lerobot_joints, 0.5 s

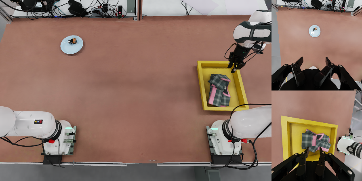R joints -3 2 -5 -135 -3 113 81, 380 -595 167, -40 0 -92, -92 -4 40, 43. L joints 0 -6 -5 -92 2 84 -10, 506 497 520, -3 2 -100, 9 -100 -2, 89. Camera -101 26 1038, 36 1 -93, 0 -100 -1
{"right_j1.pos": -3.3, "right_j2.pos": 1.7, "right_j3.pos": -5.3, "right_j4.pos": -134.8, "right_j5.pos": -2.7, "right_j6.pos": 112.9, "right_j7.pos": 80.6, "right_grip.pos": 49, "left_j1.pos": -0.2, "left_j2.pos": -5.8, "left_j3.pos": -4.6, "left_j4.pos": -91.7, "left_j5.pos": 1.5, "left_j6.pos": 83.8, "left_j7.pos": -10.2, "left_grip.pos": 100}

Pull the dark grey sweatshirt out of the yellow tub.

{"right_j1.pos": -3.9, "right_j2.pos": 3.7, "right_j3.pos": -5.5, "right_j4.pos": -135.9, "right_j5.pos": -1.2, "right_j6.pos": 115.3, "right_j7.pos": 84.6, "right_grip.pos": 49, "left_j1.pos": -0.2, "left_j2.pos": -5.8, "left_j3.pos": -4.6, "left_j4.pos": -91.7, "left_j5.pos": 1.5, "left_j6.pos": 83.8, "left_j7.pos": -10.2, "left_grip.pos": 100}
